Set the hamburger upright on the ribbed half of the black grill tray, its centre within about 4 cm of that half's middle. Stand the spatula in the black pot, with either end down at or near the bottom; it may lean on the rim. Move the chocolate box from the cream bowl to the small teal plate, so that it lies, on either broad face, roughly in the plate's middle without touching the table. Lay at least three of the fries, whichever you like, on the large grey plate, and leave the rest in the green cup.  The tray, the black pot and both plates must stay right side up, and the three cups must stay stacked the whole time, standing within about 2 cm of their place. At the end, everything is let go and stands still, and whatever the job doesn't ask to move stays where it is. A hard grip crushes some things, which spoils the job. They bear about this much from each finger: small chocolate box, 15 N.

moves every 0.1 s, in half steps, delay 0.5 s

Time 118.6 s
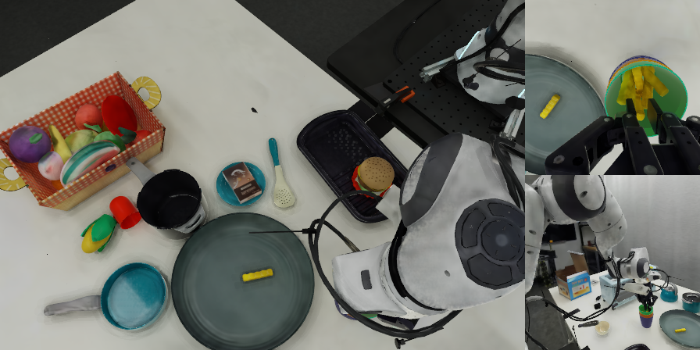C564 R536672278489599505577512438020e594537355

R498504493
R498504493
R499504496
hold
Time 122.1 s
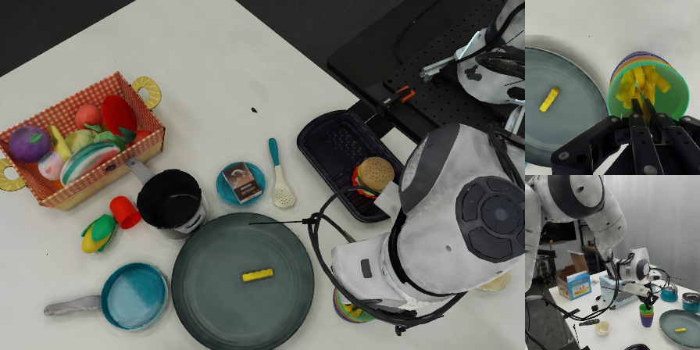C564 R535670277487599498577509437009e595535357

hold
hold
hold
hold
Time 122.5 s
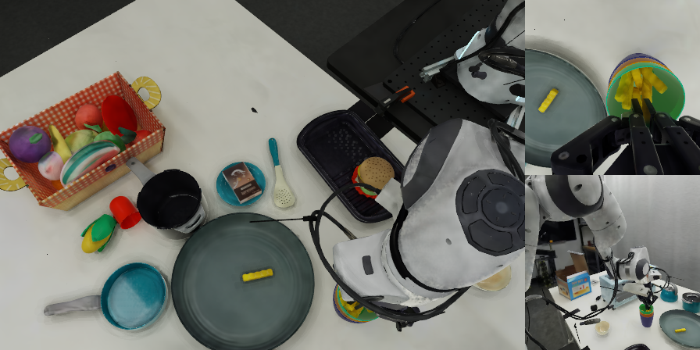C564 R536670277488599497578508437009e595535358

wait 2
R496498499499506502491
R496494499497514503491
R494486498492526506491
R492478500489536510491
R491472502489546511491
R495468505491550512491
R498470506495554511491
R500472508497556510491
R499478512500556508491
R498482516502556507491
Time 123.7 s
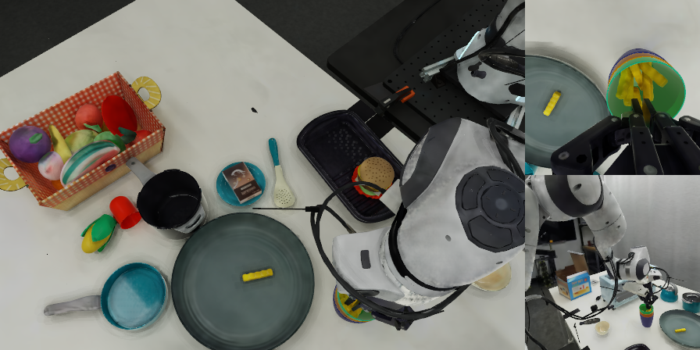C564 R534669277486599495567506426009e596534358

R495484517505556505491
R494482515505558505491
R493482511505558505491
R492482508505558505491
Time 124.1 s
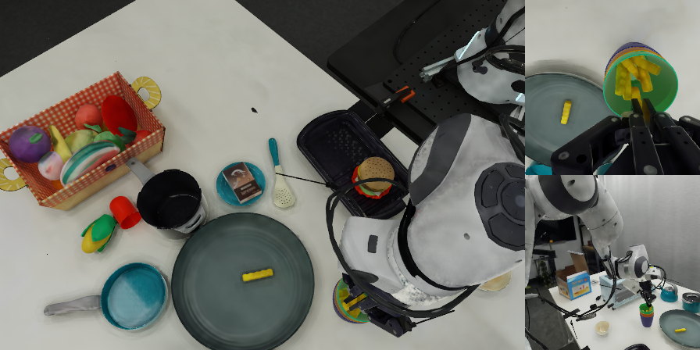C564 R534666276482598496544504411009e598533357

R492484508505558505491
R494486509505558505491
R494488507505558505491
R497490505503560503491
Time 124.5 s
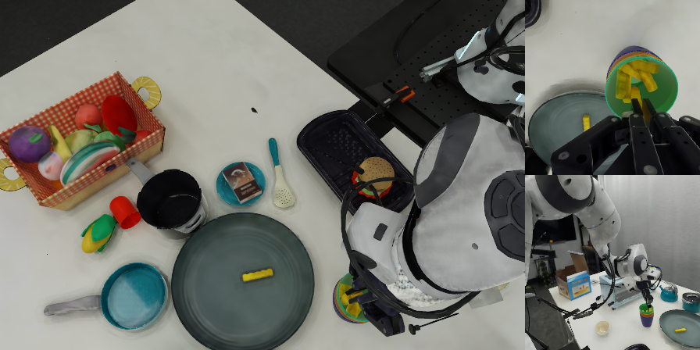C564 R534665279482598502518505402009e600533357

R497492503503560503491
R498494501503560503491
R498496501503560503491
R498496499503560503491
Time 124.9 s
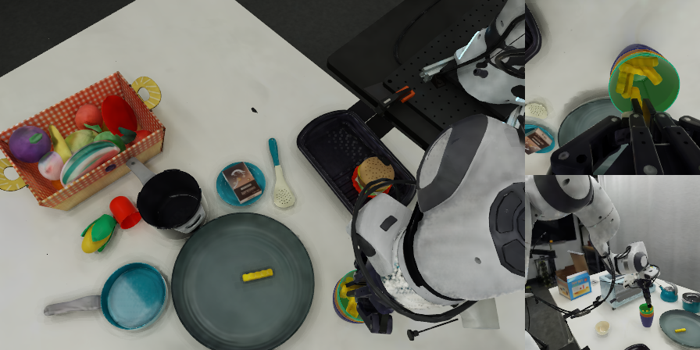C564 R534664281483598508490506401009e601533356

R498496499503558503491
R498496499505558503491
R499498498505546503491
R499498496505536503491
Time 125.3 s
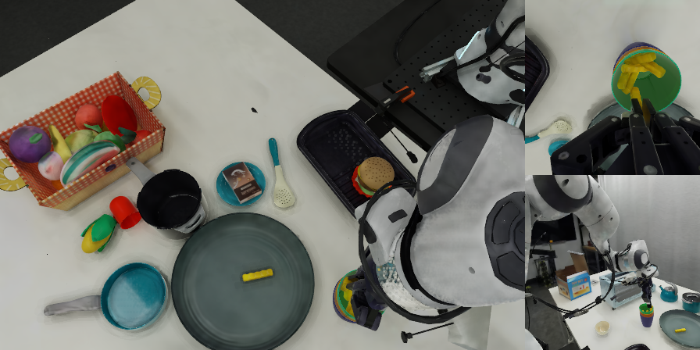C564 R535663283486598512462506408009e601533355

R497498495503524503491
R495498495503516503491
R495490495503508503491
R496484493503502503491
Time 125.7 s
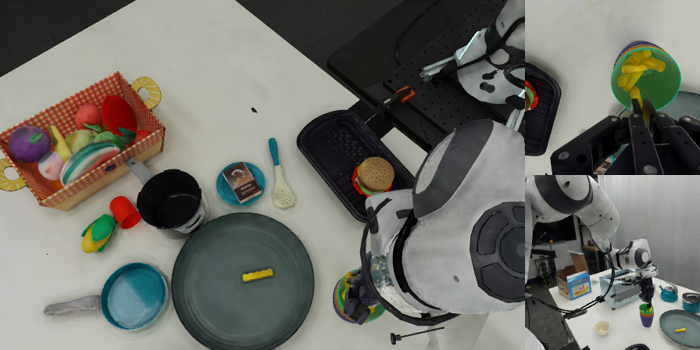C564 R535662284490598516439507421009e602534354

R498474491
R500466492503498503491
R502448492500496500491
R505432495496494499491
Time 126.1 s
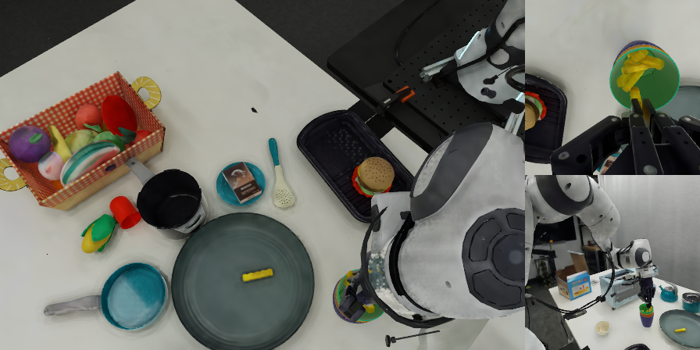C564 R535662284491598517433507426009e602535354

R505432497496494499491
R508438500497496497491
R507458504
R507476506
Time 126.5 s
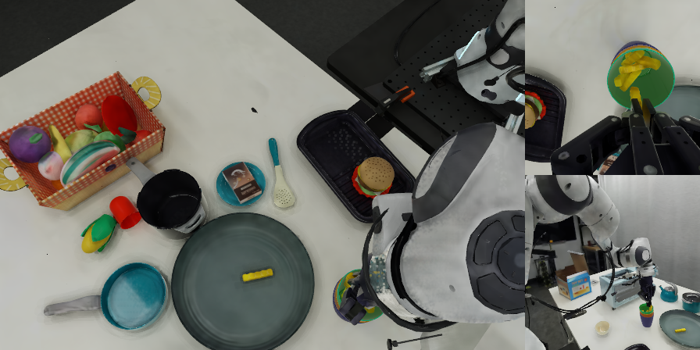C564 R535660282491598516434506425009e602534355

R504488507
R504494507
R504494507
R503494505
